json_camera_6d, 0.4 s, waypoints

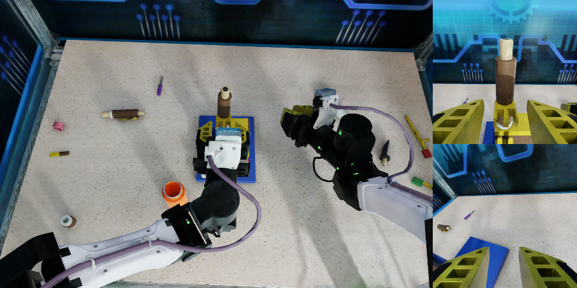R 177 -76 786, -50 -63 59, 85 -24 47, 28. L 13 -31 646, 4 -91 42, 100 4 -2, 42. Camera 826, 1 -43 -90
{"right": {"position": [0.177, -0.076, 0.786], "rotation": [0.156, -0.743, -0.651, 0.849, -0.236, 0.472], "gripper": 0.028}, "left": {"position": [0.013, -0.031, 0.646], "rotation": [-0.007, -0.421, -0.907, 0.999, 0.035, -0.024], "gripper": 0.042}}

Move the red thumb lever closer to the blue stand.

{"right": {"position": [0.316, -0.141, 0.869], "rotation": [-0.118, -0.908, -0.401, 0.966, -0.198, 0.164], "gripper": 0.029}, "left": {"position": [0.014, -0.030, 0.648], "rotation": [0.002, -0.426, -0.905, 0.999, 0.039, -0.016], "gripper": 0.043}}
